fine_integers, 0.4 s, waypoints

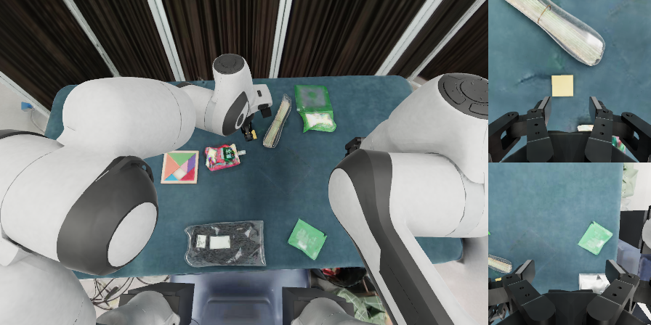R 328 -239 300, 0 1 -100, -100 -4 0, 85. L 575 -12 69, 2 -14 -99, -96 -27 1, 47. Camera 160 -13 851, 36 1 -93, 4 -100 1
32841,-23895,30027,-22571,21734,202,8494,57458,-1249,6928,24231,-18409,1545,4666

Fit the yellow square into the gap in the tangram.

32840,-23894,30026,-22571,21734,202,8495,58782,-1851,4381,24526,-18130,1666,4655
